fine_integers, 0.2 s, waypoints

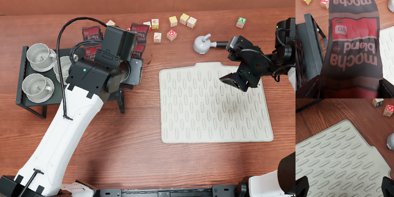R 360 -201 227, 31 56 -77, 87 -50 -1, 78. L 359 103 278, 55 -14 -82, -24 -97 0, 56. Camera 25 36 895, 35 2 -94, -3 -100 -3
36000,-20145,22730,-23138,-13302,-8202,7790,35944,10274,27840,29074,-3541,9107,5645

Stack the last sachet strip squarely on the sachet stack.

35976,-20132,22606,-23137,-13288,-8159,7824,36842,13065,30167,29659,-1019,10394,1587
